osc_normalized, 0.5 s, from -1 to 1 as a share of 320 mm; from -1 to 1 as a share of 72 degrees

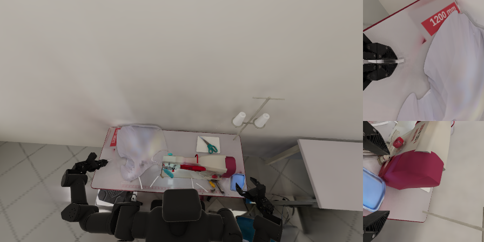R 263 -432 204, 75 31 -59, 38 -93 -1, 108. L 357 617 45, 43 -37 -83, -64 -77 1, 9. Camera 79 4 1325, 48 1 -88, 5 -100 2

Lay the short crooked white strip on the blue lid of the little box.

[0.000, 0.000, 0.000, 0.000, 0.000, 0.000, -1.00, -0.001, 0.000, 0.046, 0.002, -0.003, -0.001, 1.00]
